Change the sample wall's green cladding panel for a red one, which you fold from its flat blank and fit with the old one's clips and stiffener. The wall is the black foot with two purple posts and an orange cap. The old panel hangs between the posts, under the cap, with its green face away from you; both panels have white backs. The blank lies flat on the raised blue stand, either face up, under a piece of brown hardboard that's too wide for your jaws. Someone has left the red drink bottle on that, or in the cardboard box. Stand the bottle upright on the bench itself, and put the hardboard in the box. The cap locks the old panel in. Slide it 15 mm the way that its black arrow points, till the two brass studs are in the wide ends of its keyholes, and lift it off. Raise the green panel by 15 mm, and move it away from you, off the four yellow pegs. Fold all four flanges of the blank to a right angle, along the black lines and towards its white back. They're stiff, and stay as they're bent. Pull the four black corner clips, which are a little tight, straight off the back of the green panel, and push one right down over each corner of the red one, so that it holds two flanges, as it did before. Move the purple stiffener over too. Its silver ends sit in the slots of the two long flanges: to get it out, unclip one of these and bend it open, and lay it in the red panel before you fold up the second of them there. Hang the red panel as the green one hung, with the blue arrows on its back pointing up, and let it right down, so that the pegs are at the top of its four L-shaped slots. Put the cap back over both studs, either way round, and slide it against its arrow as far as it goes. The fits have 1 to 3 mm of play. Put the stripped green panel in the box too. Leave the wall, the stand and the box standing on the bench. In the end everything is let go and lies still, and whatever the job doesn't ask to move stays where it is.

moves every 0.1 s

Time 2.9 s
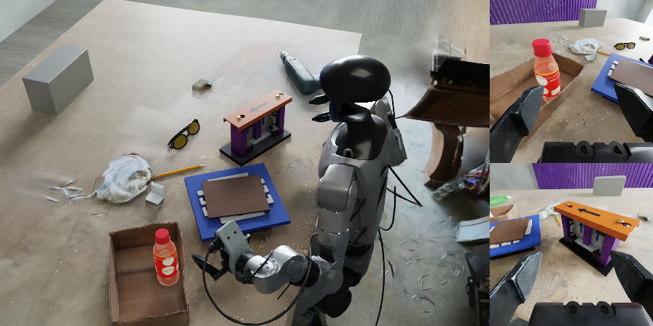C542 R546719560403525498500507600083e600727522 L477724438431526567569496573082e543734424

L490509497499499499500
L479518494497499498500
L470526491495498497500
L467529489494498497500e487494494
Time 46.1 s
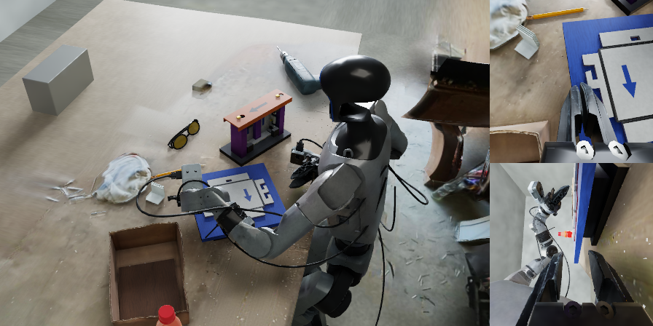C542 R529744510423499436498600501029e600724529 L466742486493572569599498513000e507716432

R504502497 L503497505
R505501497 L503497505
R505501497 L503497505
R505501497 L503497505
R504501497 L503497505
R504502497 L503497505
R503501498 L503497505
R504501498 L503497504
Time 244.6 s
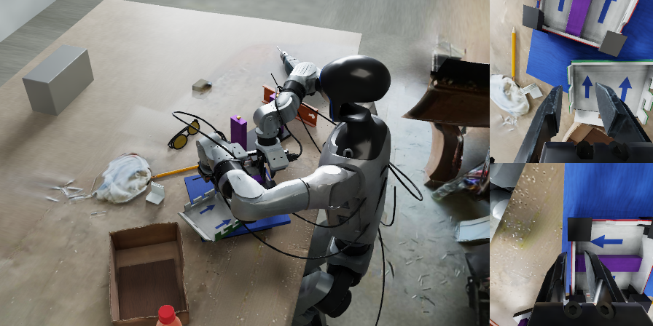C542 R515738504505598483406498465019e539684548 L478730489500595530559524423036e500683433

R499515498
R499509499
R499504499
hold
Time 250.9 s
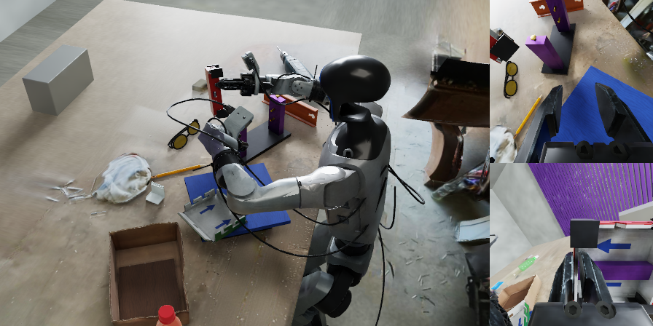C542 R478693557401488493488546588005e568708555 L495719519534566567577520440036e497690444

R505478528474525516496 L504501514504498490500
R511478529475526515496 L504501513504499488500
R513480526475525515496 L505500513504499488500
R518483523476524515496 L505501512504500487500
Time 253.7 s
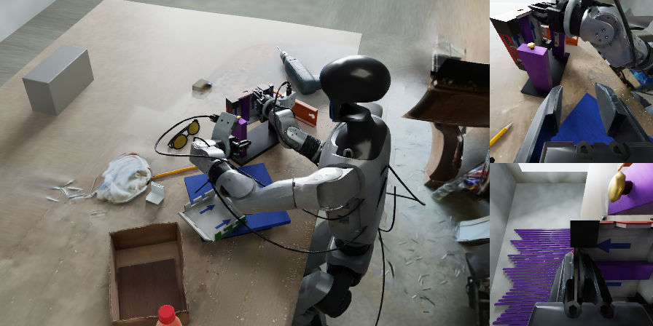C542 R506720584456504590501600496005e561733522 L498724528557538573581491442036e499701455

R494514493504497502496 L502498501
R495501495505498502496 L502498501
R494495494504497502496 L502499501
R495490493504497503496
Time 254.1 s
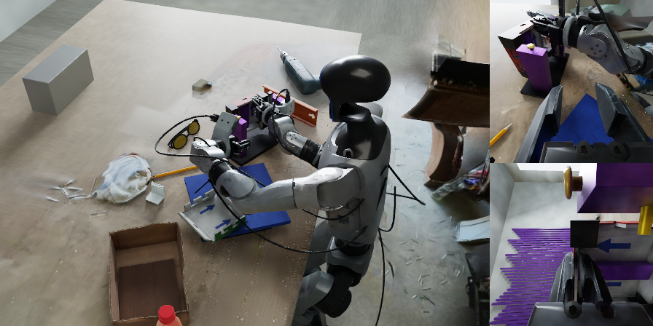C542 R506725584456504590502600496005e562734519 L498724528557538573580490441036e499701455

R494488493504497503496
R495488493505497503496
R495488493504497503496
R494488493504497503496
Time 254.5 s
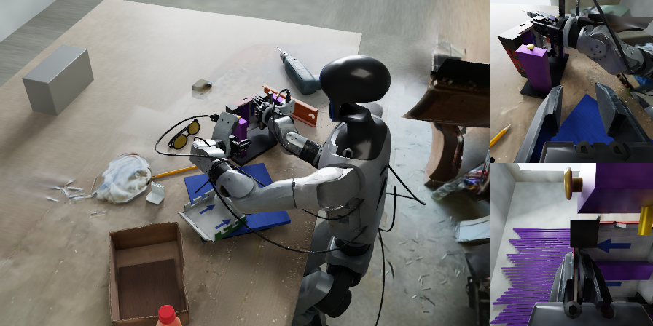C542 R506725584456503590501600497005e562734519 L499724529558537573580490441036e499701455

R494488493504497503496
R494488493504497502496
R494488493504497502496
R494488493504497503496
R494488493504497503496
R494488493504497503496
R494488493504497502496
R494488493504497502496
R494488493504497503496
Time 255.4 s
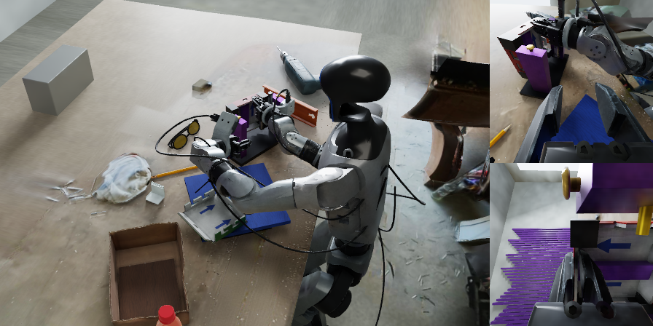C542 R506725584456504589501600496005e562734519 L499724529558537573580490441036e499701455

R494487493505497503496
R494487493505497503496
R494488493504497502496
R494488493504497502496
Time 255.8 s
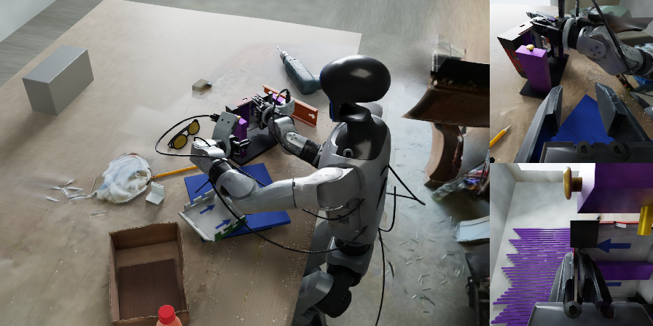C542 R506725584456503590501600497005e562734519 L499724529558537573580490441036e499701455

R495488493504497502496
R495487493504497503496
R495487493504497503496
R495487494504497503496
R495488493504497503496
R495488493504497503496
R495488493505497502496
R494487493505497502496
R494487494505497503496
R495487494504498503496
R494487493504497503496
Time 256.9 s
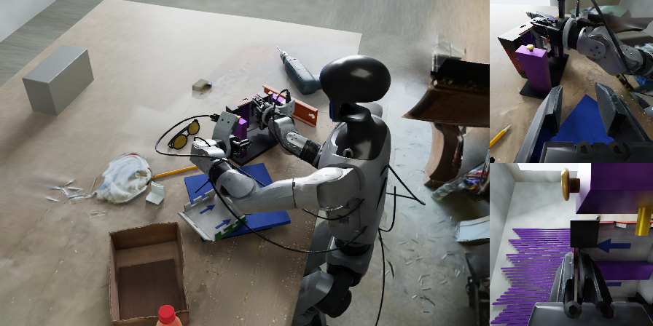C542 R506725584456504590501600496005e562734519 L499724529558537573580490441036e499701455

R494487493504497503496
R494487493504497503496
R494487493504497503496
R494487493504497503496
R494487493504497503496
R495489495504498502496
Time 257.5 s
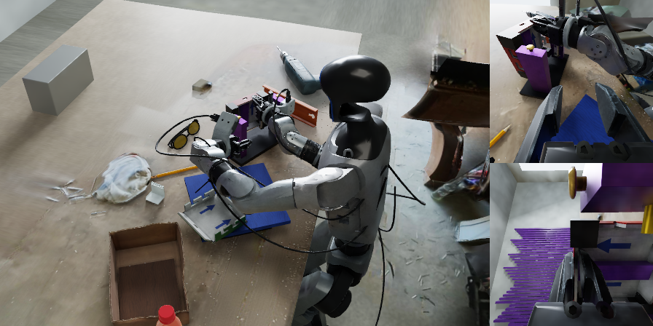C542 R506724583455502589500600498005e562734519 L499724529558537573580490441036e499701455

R496492496503498501496
R498495498
R499495499
R499496499
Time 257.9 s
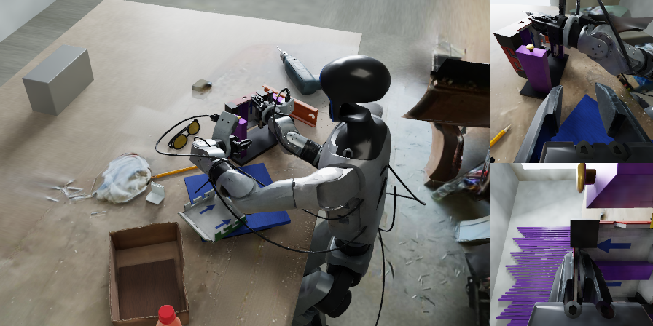C542 R506723583454501589499600499005e562734519 L499724529558537573580490441036e499701455

R499497499
R499498499
R499498499
R499498499
R499498499
R499498499
R499498499
R500498499
hold
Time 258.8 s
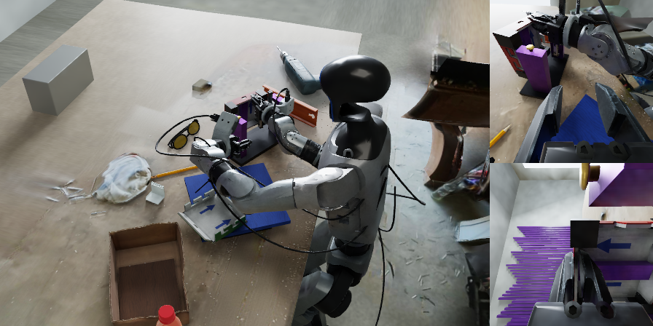C542 R505722583454500589499600499005e562734520 L499724529558537573580490441036e499701455

hold
hold
hold
R500499500e501500503
R499497500501500501496e503498511
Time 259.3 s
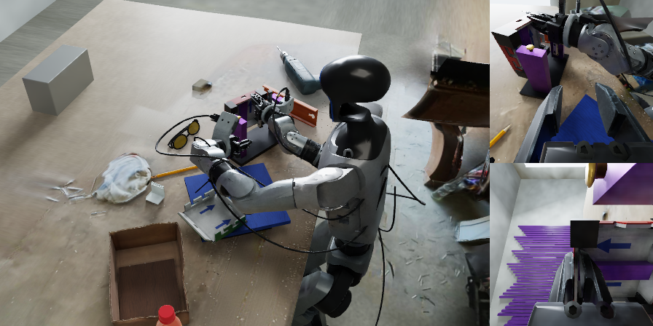C542 R505721583453498588499600501005e562734521 L499724529558537573580490441036e499701455

R499498500e505497521
R500503500e507495526
R501510500496500499496e507494525
R501513500495500498496e505495517
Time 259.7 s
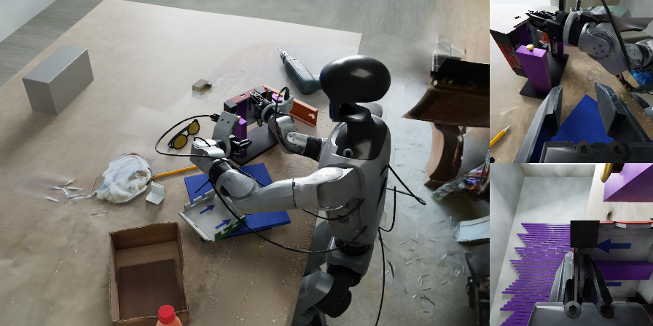C542 R504720582452497588499600503005e565732528 L499724529558537573580490441036e499701455

R502510501496501498496e502497508
R502507501497502499496
R502503503
R503502504
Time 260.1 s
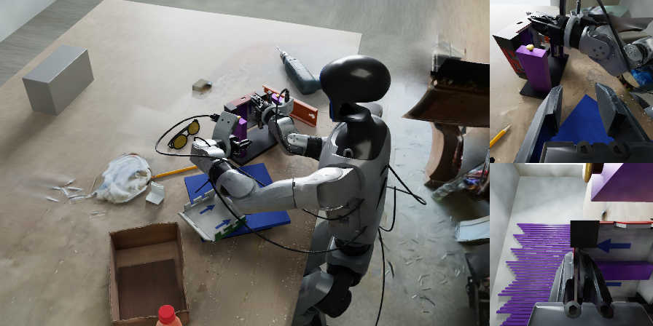C542 R505722582452499588500600501005e565732530 L499724529558537573580490441036e499701455

R502501503
R502500503
R502500503
R502500503
R502500504
R502500503
R502500503
R502500503
R501500503
R501500503
R502500503
R502499503
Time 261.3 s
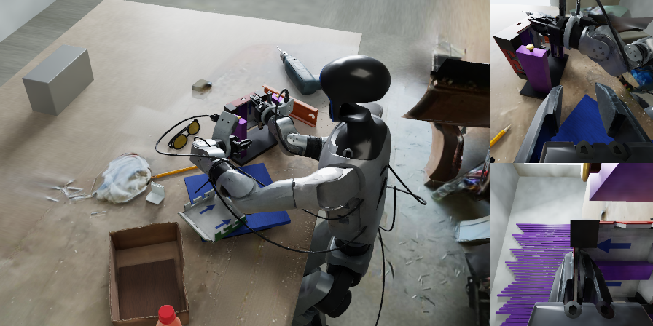C542 R505723582452500588501600500005e565732530 L499724529558537573580490441036e499701455

R502499503
R502499503
R502499503
R502499503
R502499503
R501500502
hold
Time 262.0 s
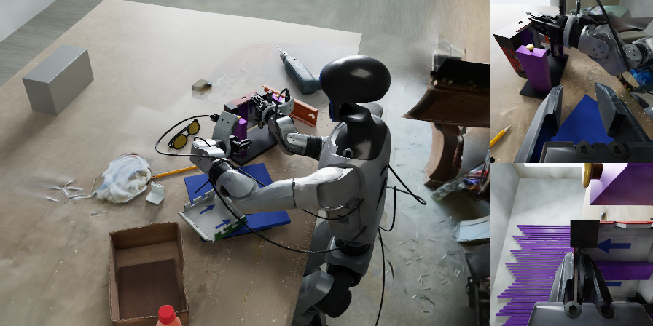C542 R505722582453500588500600500005e565732530 L499724529558537573580490441036e499701455

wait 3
R501501500
R502503500500499501496
R504504500
R505505501
R504504502
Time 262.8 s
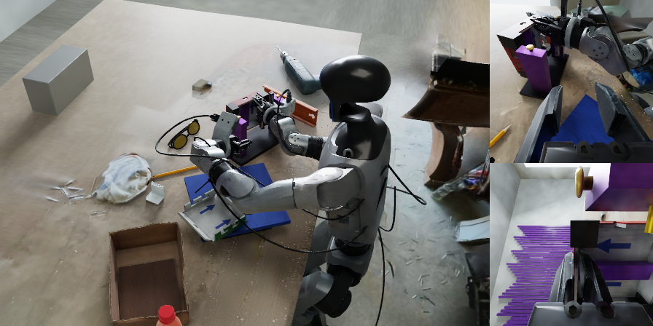C542 R506723583453499588499600501005e566732530 L499724529558537573580490441036e499701455

R504503503
R505503504
R506502504
R505501504
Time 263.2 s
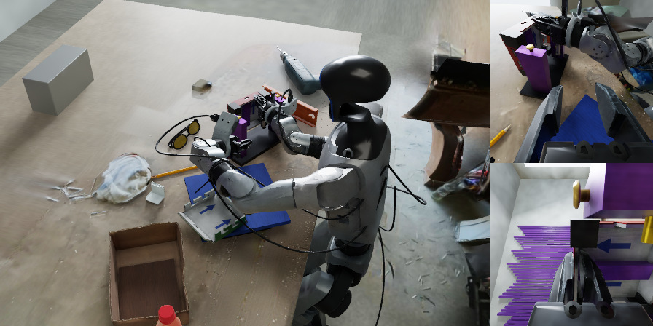C542 R507723584453499588499600500005e568732530 L499724529558537573580490441036e499701455

R504501503
R503502502
R503502500499498500496
R504502498499495500496
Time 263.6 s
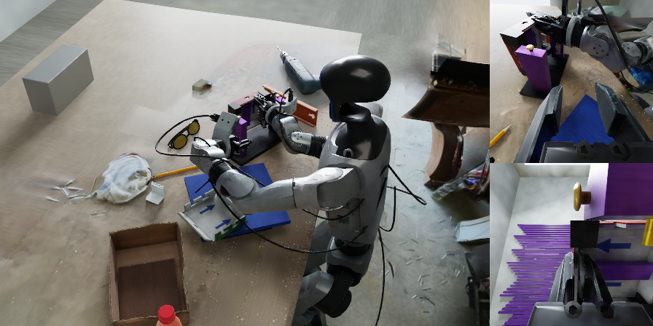C542 R507723584452499588499600500005e568732530 L499724529558537573580490441036e499701455

R505502497499494500496
R504501497499494500496
R504501497500496500496
R505501496500497500496
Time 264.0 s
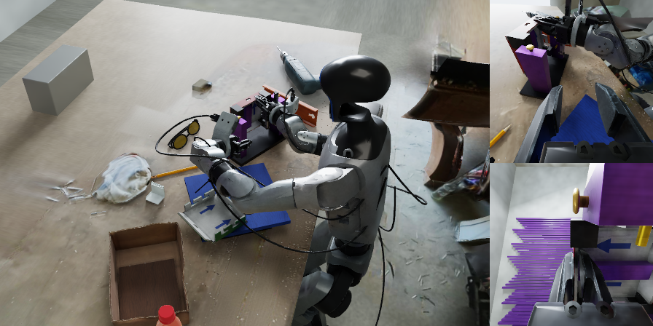C542 R508724582445499584499600500005e573732531 L499724529558537573580490441036e499701455

R505501496500497500496e508503492
R504501497e506503492
R504500498
R505498497
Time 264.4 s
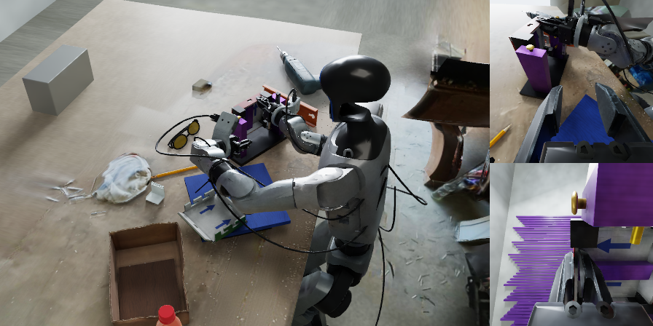C542 R509724581444499583499600500005e574733529 L499724529558537573580490441036e499701455

R506500496
R505501495
R505502495
R505502494
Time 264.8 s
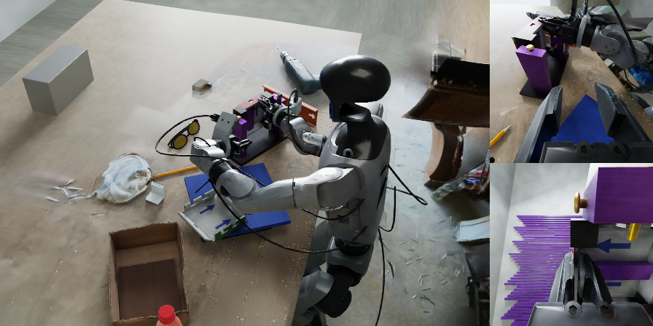C542 R510723580443499582499600501005e576733528 L499724529558537573580490441036e499701455

R505502494
R505502494
R504502496
R503502498
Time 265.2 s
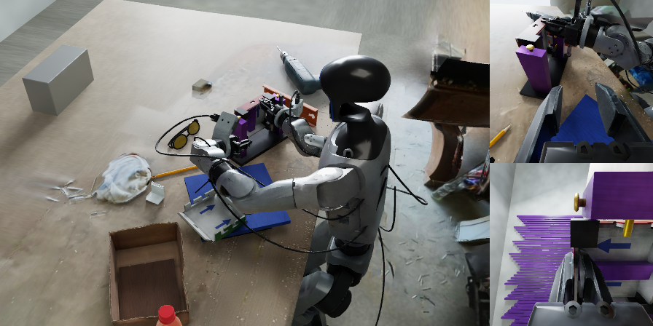C542 R511723579443499582499600501005e576733527 L499724529558537573580490441036e499701455

R502502499
R502503499
R502503499
R502503499
R502502499
R502502499
R502502499
R502502499
R502502500
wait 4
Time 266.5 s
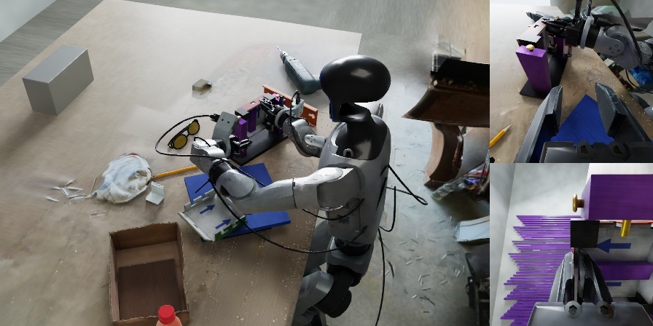C542 R511724578443499582499600500005e577733527 L499724529558537573580490441036e499701455

hold
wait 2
R501500498499501500496
R503501497
R504501496498501499496
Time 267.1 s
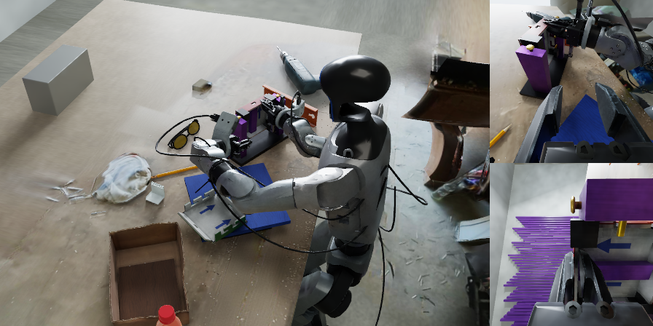C542 R512724578444500583499600499005e577733527 L499724529558537573580490441036e499701455

R502500496
R502500496
R503500496
R504501495
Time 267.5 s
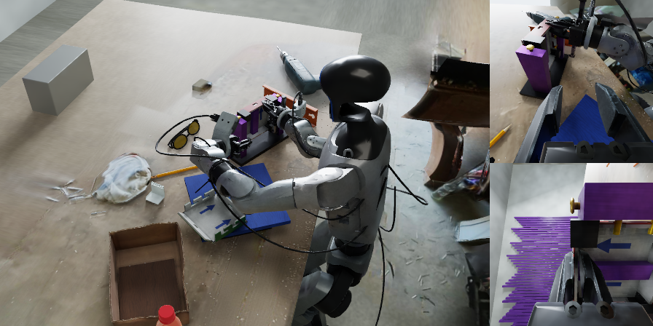C542 R513724577444501583500600498005e578733526 L499724529558537573580490441036e499701455

R503500495499500499496
R503501495
R503502495
R504503495
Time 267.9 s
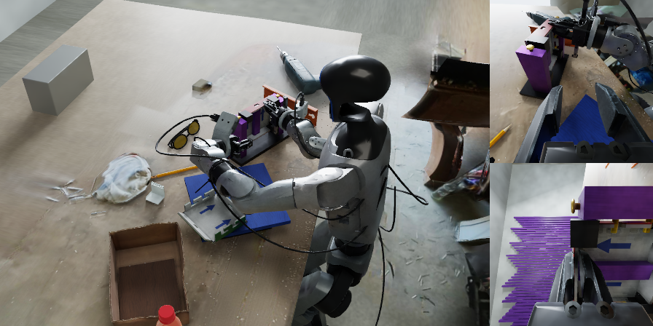C542 R514724576444502583500600498005e579734525 L499724529558537573580490441036e499701455

R504503495
R502503496
R501501498
R500501498
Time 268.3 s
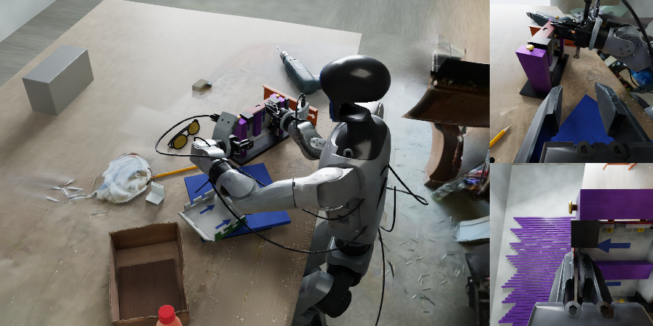C542 R515724575444502583500600497005e580734525 L499724529558537573580490441036e499701455

R500501498
R500501498
R500501498
R500501498
R500501498
R500503498499500499496
R500504498
R499506499
R499508498
R500510498
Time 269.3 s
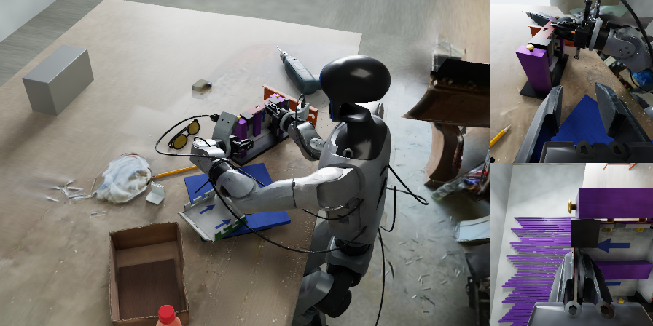C542 R515725575445501583500600498005e580734524 L499724529558537573580490441036e499701455

R500511499
R500511499
R500510499
R500508499501500501496
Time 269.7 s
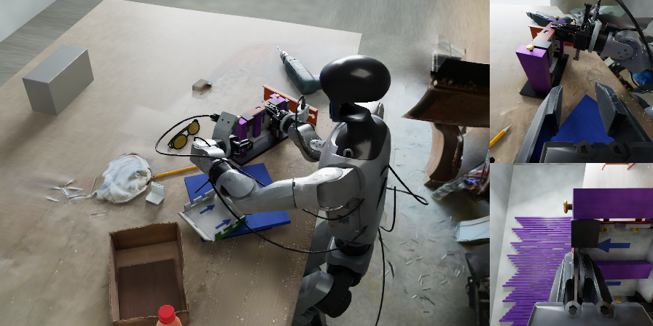C542 R515726575444501583500600499005e580734524 L499724529558537573580490441036e499701455

R500508499503500503496
R500508499504500504496
R499507500505500505496
R500506500503500503496
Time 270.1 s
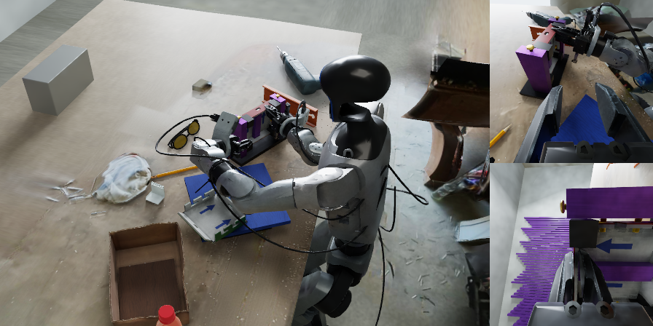C542 R515727574445493583494600504005e581734522 L499724529558537573580490441036e499701455

R500506500
R500506500
R500506500
R500506500
R500506500
R500506500
R500506500
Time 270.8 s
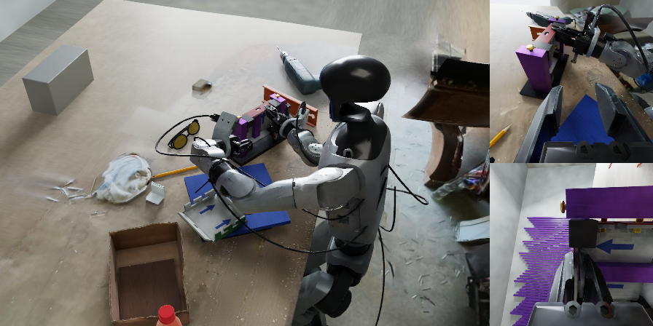C542 R515727574445491583492600506005e581734522 L499724529558537573580490441036e499701455

R500506500
R500506500
R500506500
R500505501496500496496
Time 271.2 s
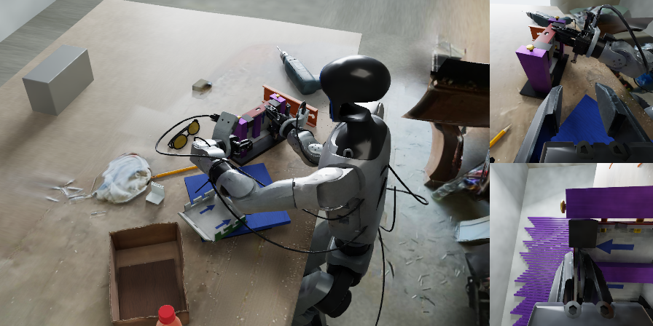C542 R515727574445491583493600506005e581734522 L499724529558537573580490441036e499701455

R499505501494500495496
R499503501494499493496
R498501500494499494496
R498501500495500496496
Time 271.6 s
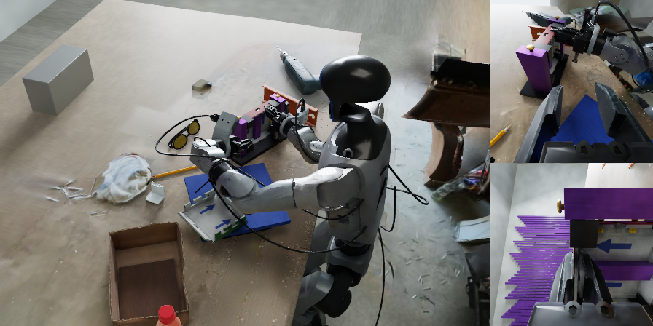C542 R515727575444499583499600501005e581734523 L499724529558537573580490441036e499701455

R499501499497500498496
R499501499498500499514
R499501499499500499514
R499501499499500499511
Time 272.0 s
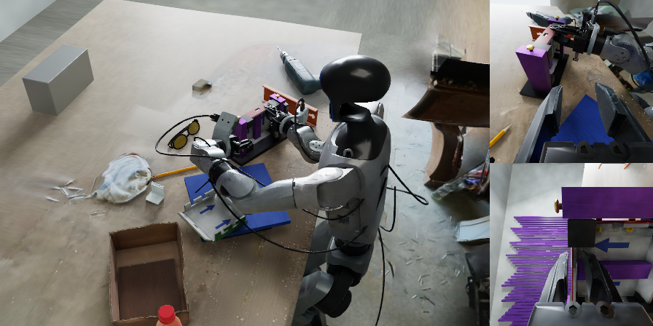C542 R515728575444502583500600498016e580734524 L499724529558537573580490441036e499701455

hold
hold
hold
hold
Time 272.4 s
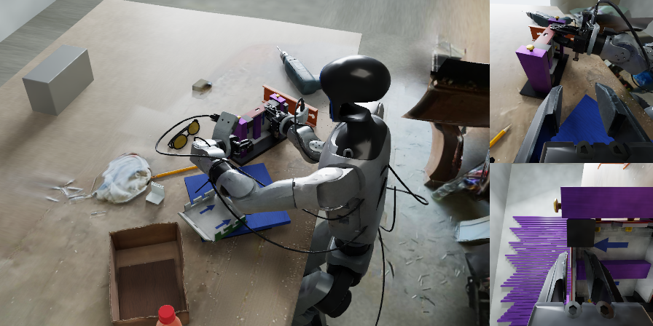C542 R515728575444502583501600498017e581734523 L499724529558537573580490441036e499701455

R506498490
R513498481
R525502479503500494500
R532505481505501487500
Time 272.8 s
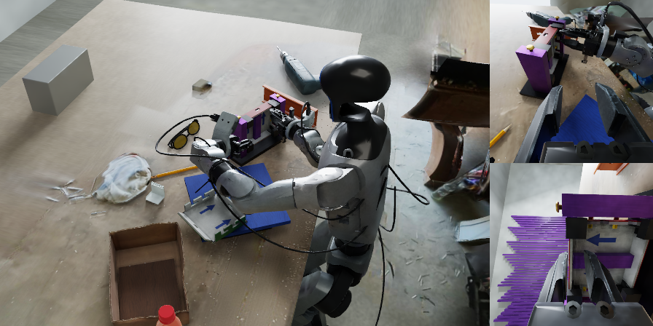C542 R521729569445504583506600499017e586733520 L499724529558537573580490441036e499701455

R538508492509501477507
R541509500511500472507
R538509512513498468507
R534508519513497467500
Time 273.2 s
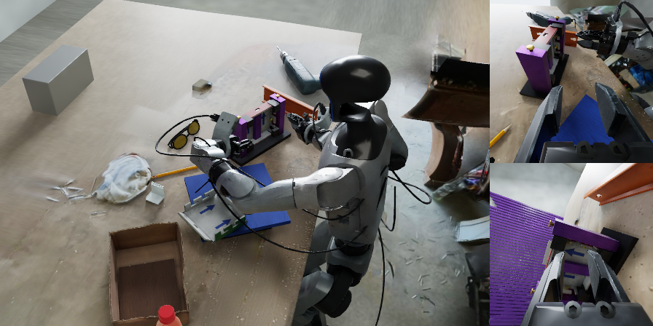C542 R534733570446512584540591512026e600726522 L499724529558537573580490441036e499701455

R526504531514495467508
R522502539514493468507
R513499551514491469510
R508497559513491470507
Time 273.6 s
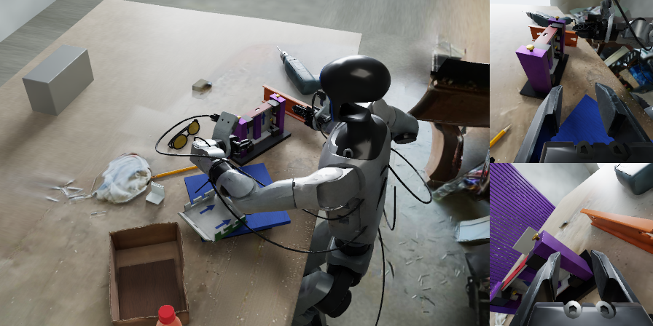C542 R539732583442518580568564535037e606713536 L499724529558537573580490441036e499701455

R499492565513490473507
R495492568511490475500
R491491567508489474500
R490493565505488472500
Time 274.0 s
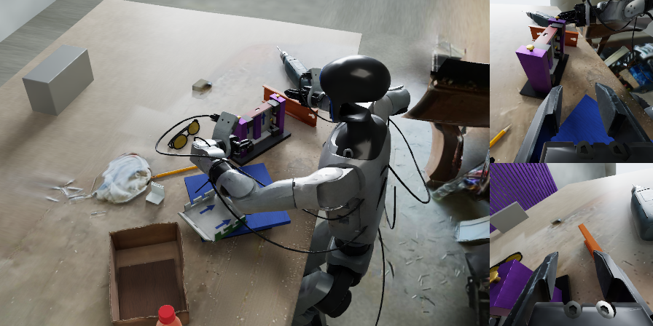C542 R534729604436527571576532556041e600700549 L499724529558537573580490441036e499701455

R493496553500489472500
R500504543495491471500e468480518
R509513525489493471500e472485512
R514516516487493471500
